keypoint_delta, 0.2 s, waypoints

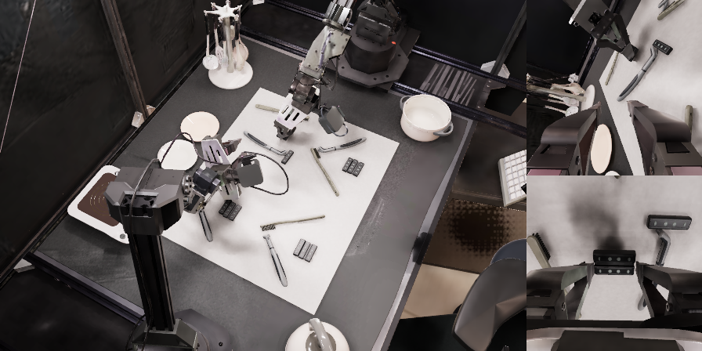R 57 954 785, -19 98 6, -49 -5 -87, 41. L -52 912 696, 40 35 85, 28 83 -48, 29. Camera 989, 0 83 56, 100 0 0

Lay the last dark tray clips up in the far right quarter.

R497514494484497470524502541 L500500500498497502502504497
